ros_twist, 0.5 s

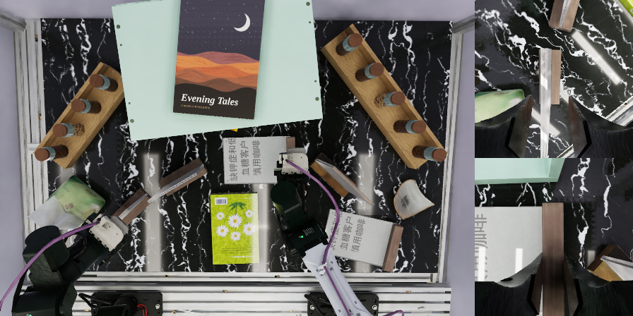R 419 -145 47, 76 -5 -64, 4 -99 13, 23. L 273 287 175, 41 -41 -81, -70 -71 1, 42. Camera 516 4 1006, -10 -1 -100, 1 -100 1

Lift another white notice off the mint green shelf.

right_twist: {linear: {x: -0.015, y: 0.011, z: 0.009}, angular: {x: 0.13, y: 0.06, z: 0.02}}
right_gripper: {position: 0.000}
left_twist: {linear: {x: -0.038, y: 0.000, z: 0.016}, angular: {x: -0.02, y: 0.13, z: -0.03}}
left_gripper: {position: 0.042}
